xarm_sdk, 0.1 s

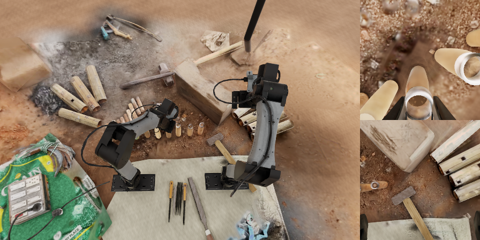R 268 -280 403, 45 -2 -89, -3 -100 0, 98. L 288 62 139, 27 -14 -95, -45 -89 0, 24. Camera -158 -1 1064, 46 0 -89, -2 -100 0
right.set_servo_cartesian([267.8, -279.5, 402.8, 179.8, -26.6, -1.9])
right.set_gripper_position(850)
left.set_servo_cartesian([287.8, 62.2, 139.0, 179.8, -17.9, -26.5])
left.set_gripper_position(212)

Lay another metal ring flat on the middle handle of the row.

right.set_servo_cartesian([267.9, -279.4, 403.1, 179.9, -26.7, -2.0])
left.set_servo_cartesian([287.2, 65.0, 129.7, 180.0, -16.1, -26.5])
left.set_gripper_position(152)
